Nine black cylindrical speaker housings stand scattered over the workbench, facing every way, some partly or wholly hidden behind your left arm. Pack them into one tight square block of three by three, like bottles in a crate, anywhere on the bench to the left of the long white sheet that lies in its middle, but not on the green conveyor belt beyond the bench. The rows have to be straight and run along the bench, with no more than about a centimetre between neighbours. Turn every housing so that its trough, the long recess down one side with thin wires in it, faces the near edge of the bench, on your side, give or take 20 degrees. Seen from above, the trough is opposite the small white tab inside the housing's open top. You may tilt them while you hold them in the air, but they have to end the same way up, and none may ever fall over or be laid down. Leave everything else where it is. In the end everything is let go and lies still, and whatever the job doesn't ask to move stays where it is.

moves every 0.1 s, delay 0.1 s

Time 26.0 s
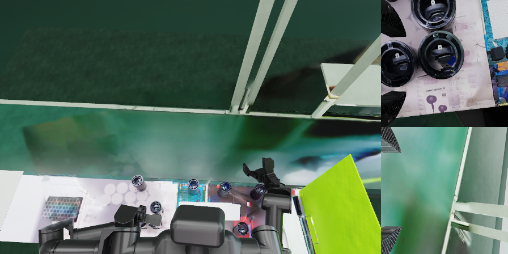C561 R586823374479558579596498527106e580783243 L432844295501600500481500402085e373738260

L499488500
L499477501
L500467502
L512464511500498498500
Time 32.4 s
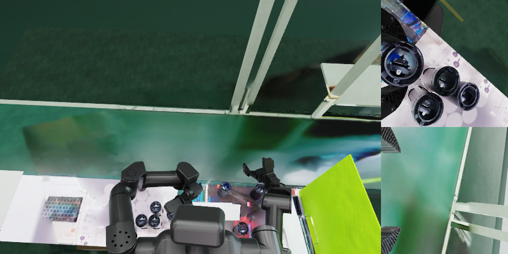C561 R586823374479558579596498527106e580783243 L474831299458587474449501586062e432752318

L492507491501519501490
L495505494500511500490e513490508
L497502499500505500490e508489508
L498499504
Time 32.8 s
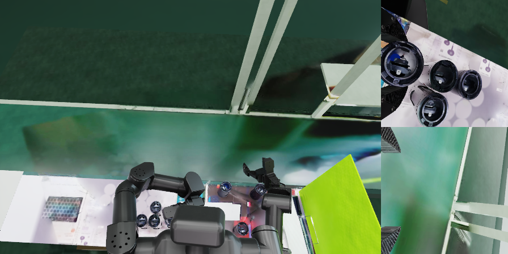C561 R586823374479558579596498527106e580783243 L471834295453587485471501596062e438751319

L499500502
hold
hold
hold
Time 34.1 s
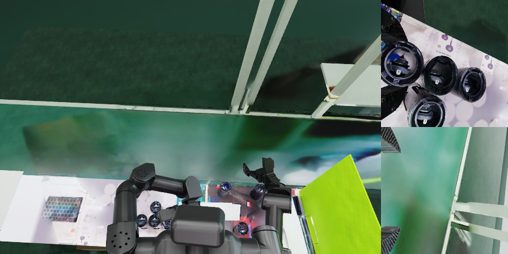C561 R586823374479558579596498527106e580783243 L466844294452587486472500596062e438751319

Le504496503
hold
hold
hold
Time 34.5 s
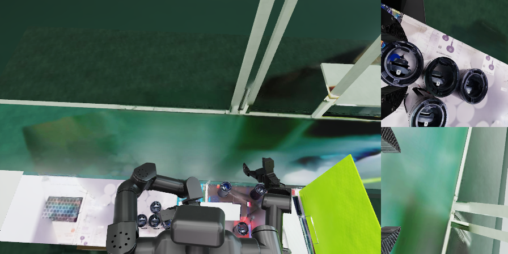C561 R586823374479558579596498527106e580783243 L466844294452587486472500596062e439751319

R500500500500500501480 L500500500500500500525
R500500500499500503480 L500500500500500500525
R500500500499500502483 L500499501500500500520
R501499501500500500492e510496499 L500499501500500500509
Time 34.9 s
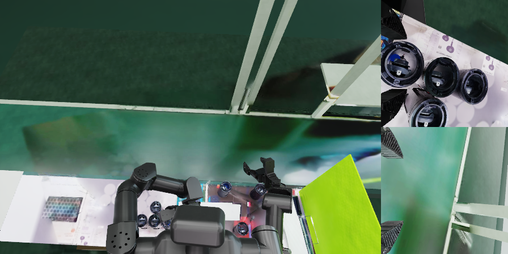C561 R586823374478558578596500528090e581783243 L466844294452587486472500596081e439751319

R504502492497502499500e512495493 L500494500
R508507481494504498500 L500488499
R511506465489507497500 L499476501
R518506452485510496500 L499466502
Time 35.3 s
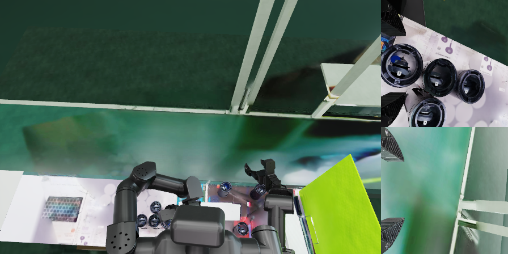C561 R588825368482564575597500523085e583781240 L466840293452587485472501596086e438748321

R520502446484511497500 L490464509501487500500e475464513
R521503443482512498500 L481465514501475500500e456460508
R518506453485511498500 L471479521502464501500
R514508464489508498500 L470492521501458500500
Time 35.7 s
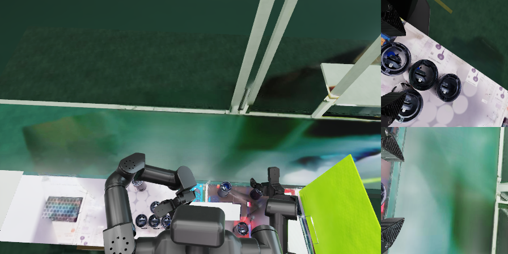C561 R596828346495581558600501506085e583780235 L461827296457586474449501586086e425736323

R508509476493505499500e503497495 L467498521501456500500
R506507486496503499500 L468499522501456500500
R505503493 L468499522500456501500
R503500498 L468500522500455501500
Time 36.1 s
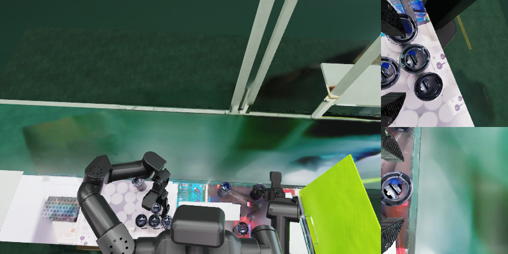C561 R598831337500586550600500500085e584780234 L449826304481586453408501538086e400730313

R502499499 L469500522501457500500
L468499521501459501500
L473494518500464501500
L476491515500469500500e476495464
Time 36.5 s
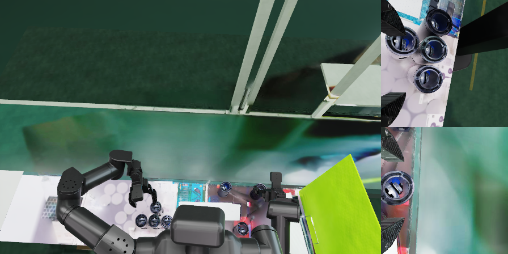C561 R599831337500587550600500500085e584780234 L437825312511586451403500477086e384726298

L484491511501479500500e484497473
L489494506500487500500
L497496502500495500500
L498499501
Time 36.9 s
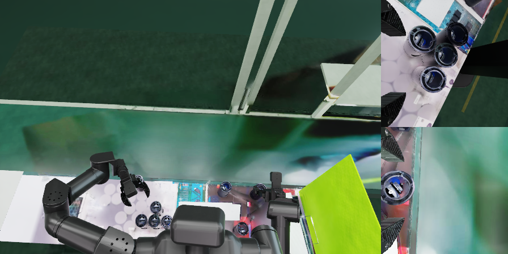C561 R599831337500587550600500500085e584780234 L431822316524587456412500452086e378724288

hold
hold
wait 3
R499501500500503500500
R499501500500505500500
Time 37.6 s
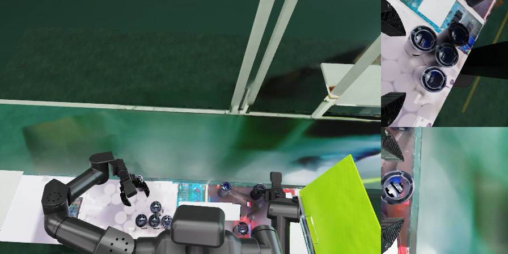C561 R599831336501587550600499499085e583780234 L431822316524587456413500451086e377724288

R495501501500508501500
R495502501501510501500
R495514501500508502500
R497525501499505501500e497500497
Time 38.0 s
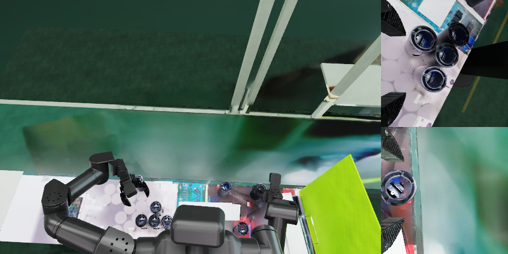C561 R599833336507586550599499487085e577782234 L431822316524587456413500451086e377724288

R497529501e505497493
R502527496
R499519497
R497513498
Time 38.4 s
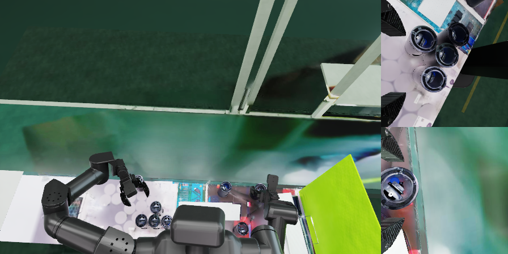C561 R598842337508586550599500484085e577781232 L431822316524587456413500451086e377724288

R498507500
R498504499e505498499
R499502499e506498499
R500502499
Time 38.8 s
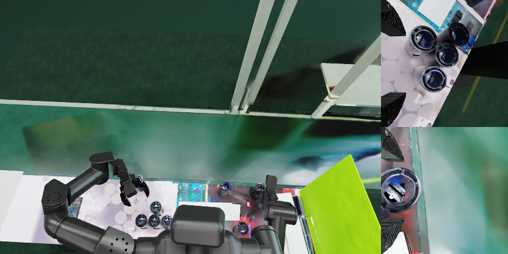C561 R598844336508586550599500484085e578781231 L431822316524587456413500451086e377724288

hold
hold
hold
R499501500500500501466
R500500500500500500466
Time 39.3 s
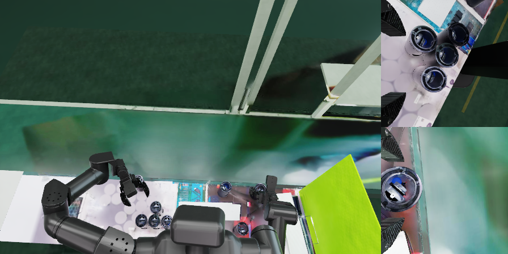C561 R598844336508587549599500484082e578781231 L431822316524587456413500451086e377724288

R500499500500500500473
R500499500500500500490e509497499
R500493500500500500492e511496499
R503486500500499500491
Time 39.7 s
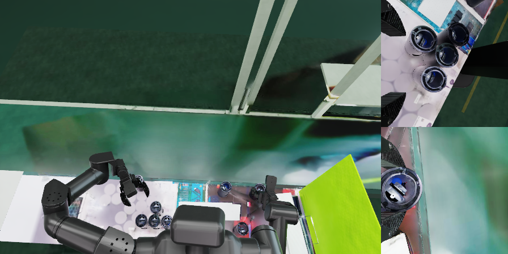C561 R597844336507587549599500484061e580780231 L431822316524587456413500451086e377724288

R495473497501495500491
R487463495502491500490
R468469483501480499490
R453480473501470499490
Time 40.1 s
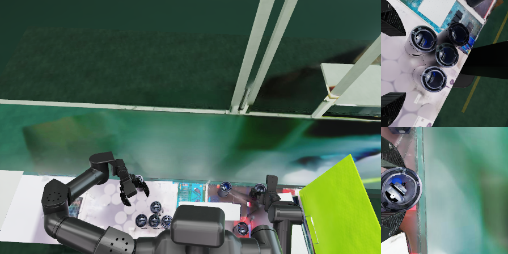C561 R593834333502587550600500495061e586776229 L431822316524587456413500451086e377724288

R438494465500463500490e560447470
R433501462499461499490e561444487
R429504464498460499490
R426502470498460500490
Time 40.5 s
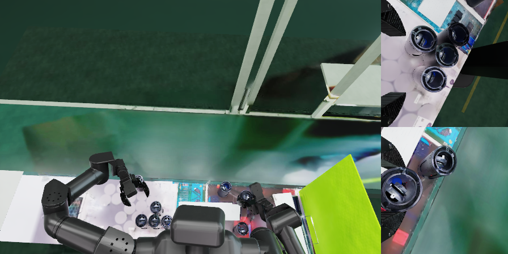C561 R569831322478586546589499545061e607759222 L431822316524587456413500451086e377724288

R424500477499460501490
R424498484500459501490
R424498490500460500490
R425498496501461500490
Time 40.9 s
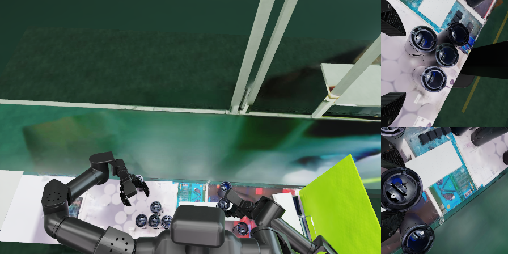C561 R538831313457587524550501587061e619753244 L431822316524587457413500451086e377724288

R422497500501460501490
R421496501501459501490
R423496504502460501490
R425498505502460500490
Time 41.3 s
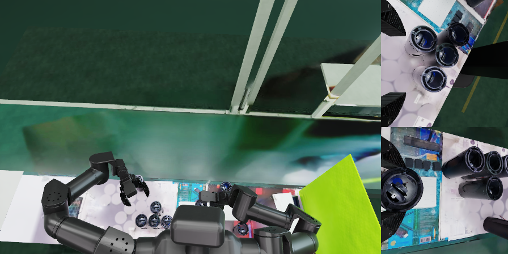C561 R507831311450586496495502600061e608761275 L431822316524587457413500451086e377724288

R431500505502463500490
R435502506502466500490
R451506505501474499490
R463508505501480499490
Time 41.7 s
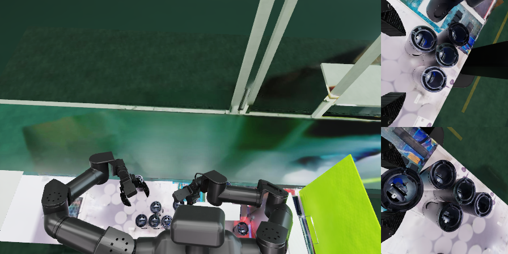C561 R479832312457586472446500584061e586763301 L431822316524587457413500451086e377724288

R478508503501488499490
R486505502501493499490
R494502501500497500490
R497499501
